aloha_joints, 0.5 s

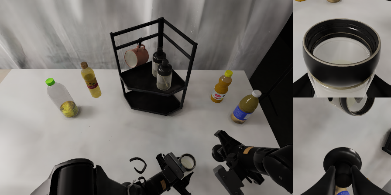R joints 27 52 -43 -3 59 -107, 194 -219 192, 41 12 -91, 66 64 38, 22. L joints -77 115 -41 -28 -46 11, 189 -114 55, 54 -71 -46, -80 -60 -2, 62. Camera 2 1 717, 62 5 -79, 5 -100 -3
[-1.337, 2.006, -0.714, -0.491, -0.805, 0.199, 0.62, 0.473, 0.909, -0.748, -0.048, 1.035, -1.859, 0.22]

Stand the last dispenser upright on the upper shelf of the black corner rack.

[-1.344, 2.100, -0.741, -0.444, -0.933, 0.128, 0.22, 0.675, 1.185, -0.915, -0.006, 1.139, -1.957, 0.18]
